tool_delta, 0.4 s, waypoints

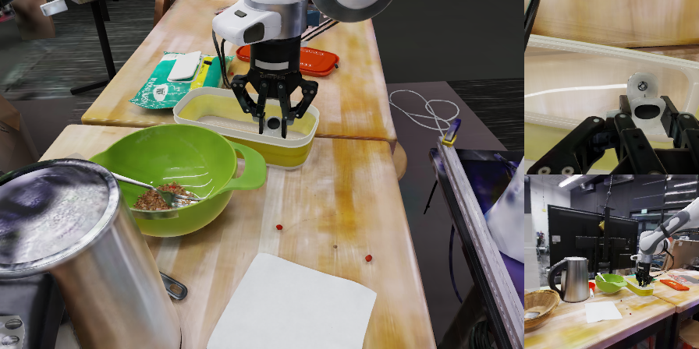R 18 398 584, -1 100 -1, 98 0 -18, 33. Camera 439, 0 65 76, 100 0 0

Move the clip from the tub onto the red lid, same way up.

R522494409499502507467
